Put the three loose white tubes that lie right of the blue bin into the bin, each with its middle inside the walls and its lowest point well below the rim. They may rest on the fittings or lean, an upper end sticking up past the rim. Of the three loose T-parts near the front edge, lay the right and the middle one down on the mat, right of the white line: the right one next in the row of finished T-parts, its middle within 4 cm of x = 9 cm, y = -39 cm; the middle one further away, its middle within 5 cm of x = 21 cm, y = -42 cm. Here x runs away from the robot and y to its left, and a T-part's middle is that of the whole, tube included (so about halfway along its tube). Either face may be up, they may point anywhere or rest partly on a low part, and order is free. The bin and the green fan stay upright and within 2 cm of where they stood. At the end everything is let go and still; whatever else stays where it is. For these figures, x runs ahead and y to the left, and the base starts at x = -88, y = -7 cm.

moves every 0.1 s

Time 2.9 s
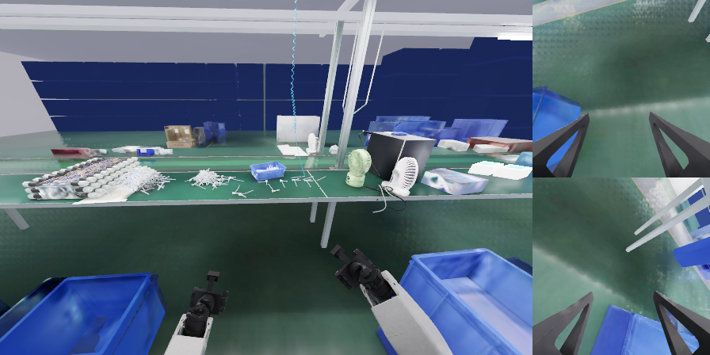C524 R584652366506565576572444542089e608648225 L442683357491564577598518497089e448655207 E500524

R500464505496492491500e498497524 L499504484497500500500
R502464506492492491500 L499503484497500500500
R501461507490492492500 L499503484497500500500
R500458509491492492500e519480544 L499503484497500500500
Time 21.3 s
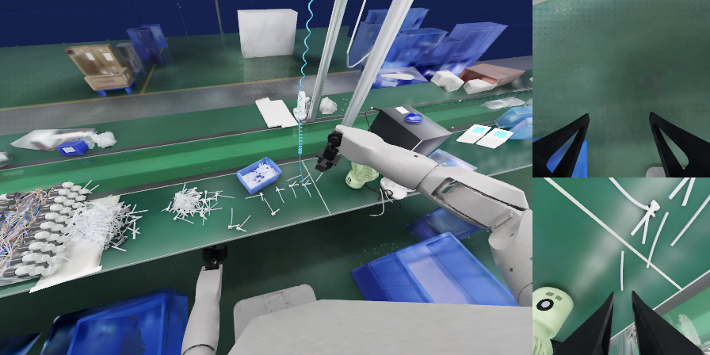C553 R576666386499600500421499561026e634596295 L425762311479576561598517513089e462654195 E488553

R499513497
R499521495
R499527494
R499527494
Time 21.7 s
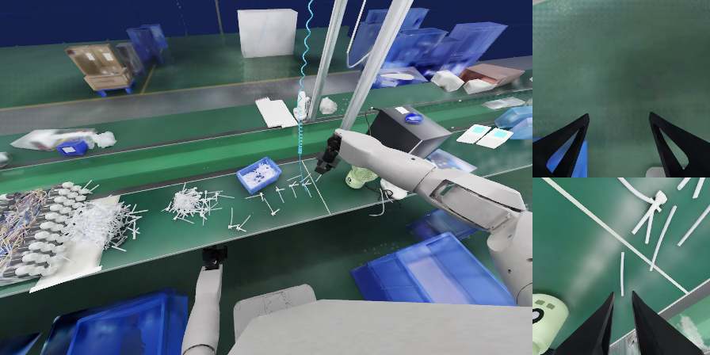C553 R577672386499600501421498561026e633598294 L425762311479576561598517513089e462654195 E488553

R498523495
R498516498
R500512499
R500509499
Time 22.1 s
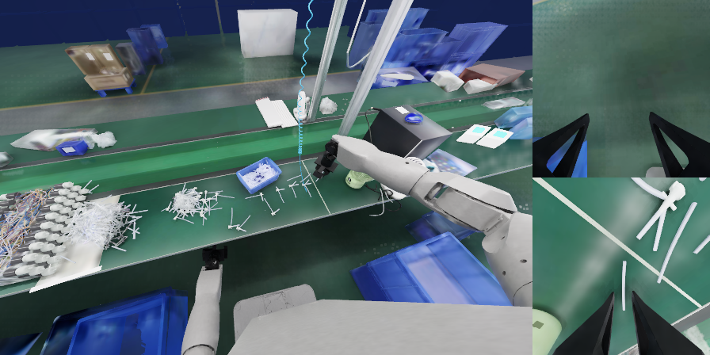C553 R577678385499600500421499562026e632600294 L425762311479576561598517513089e462654195 E488553

R499509499
R499506499500500499474
R499504498499500499474
R499503498499500499487
